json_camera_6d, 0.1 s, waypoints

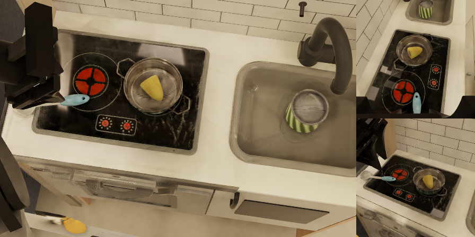R -192 -52 847, 70 12 70, 10 96 -27, 45. Camera 876, 0 -29 -96
{"arm": {"position": [-0.192, -0.052, 0.847], "rotation": [0.707, -0.264, -0.656, 0.104, 0.957, -0.272], "gripper": 0.045}}

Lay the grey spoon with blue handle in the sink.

{"arm": {"position": [-0.202, -0.050, 0.847], "rotation": [0.706, -0.282, -0.649, 0.099, 0.948, -0.304], "gripper": 0.046}}
